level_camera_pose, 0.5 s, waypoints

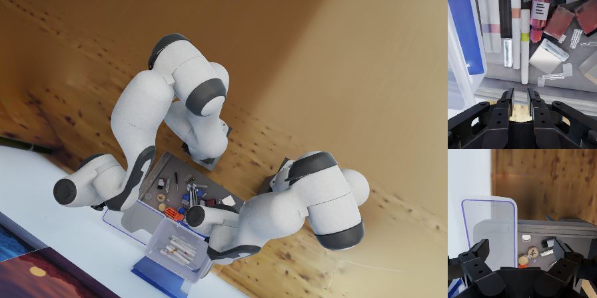R -420 1034 -3, 0 100 0, 50 0 87, 85. L -22 1176 -167, 21 94 -27, 48 14 87, 19. Camera 1259, 0 99 16, 100 0 0
R395758249500600500550500587085 L494794208521594473548514587019

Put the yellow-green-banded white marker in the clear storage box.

L495799209523595477547510588019
